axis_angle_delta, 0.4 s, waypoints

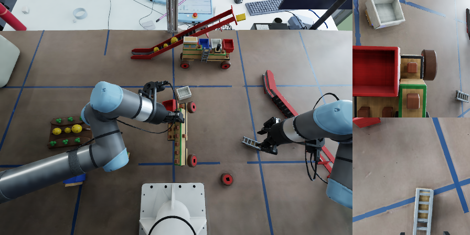R 285 -366 91, 1 6 -100, -94 33 1, 52. L 363 -27 128, 2 -64 -77, -13 -77 63, 32. Camera 184 -5 699, 32 -2 -95, -3 -100 1

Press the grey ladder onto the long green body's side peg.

right position: -1.4 -2.1 -1.2; rotation: -0.50 0.09 -0.86 6.2; gripper: 5.1
left position: 0.0 0.0 0.0; gripper: 0.0
